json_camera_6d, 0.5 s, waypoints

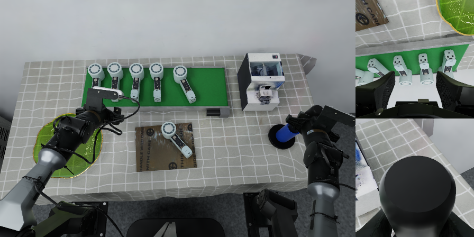R 408 -3 722, 32 -42 85, 91 40 -14, 37. L -229 -29 764, 7 -25 96, -99 -15 4, 66. Camera 857, 1 -38 -92
{"right": {"position": [0.408, -0.003, 0.722], "rotation": [0.277, -0.814, -0.510, 0.906, 0.398, -0.143], "gripper": 0.037}, "left": {"position": [-0.229, -0.029, 0.764], "rotation": [-0.137, 0.955, 0.262, -0.988, -0.151, 0.035], "gripper": 0.066}}

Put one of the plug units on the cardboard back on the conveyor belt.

{"right": {"position": [0.408, -0.005, 0.720], "rotation": [0.262, -0.809, -0.526, 0.907, 0.392, -0.152], "gripper": 0.000}, "left": {"position": [-0.283, 0.014, 0.743], "rotation": [-0.071, 0.963, 0.259, -0.997, -0.075, 0.006], "gripper": 0.068}}
